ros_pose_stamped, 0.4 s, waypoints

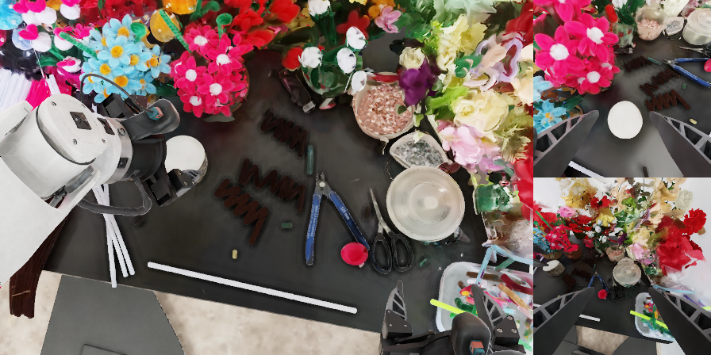R 241 -187 170, 79 15 -60, 15 -99 -5, 82. L 379 147 81, 33 -38 -86, -76 -65 -1, 75. Camera 108 -21 1059, 25 5 -97, 18 -98 0
right_pose: {position: {x: 0.2406, y: -0.1869, z: 0.1695}, orientation: {x: -0.893, y: -0.058, z: -0.443, w: 0.055}}
right_gripper: {position: 0.0824}
left_pose: {position: {x: 0.3787, y: 0.1471, z: 0.0810}, orientation: {x: 0.875, y: -0.405, z: 0.241, w: 0.108}}
left_gripper: {position: 0.0749}

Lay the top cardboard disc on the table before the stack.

left_pose: {position: {x: 0.3763, y: 0.1484, z: 0.0557}, orientation: {x: 0.876, y: -0.406, z: 0.238, w: 0.106}}
left_gripper: {position: 0.0741}
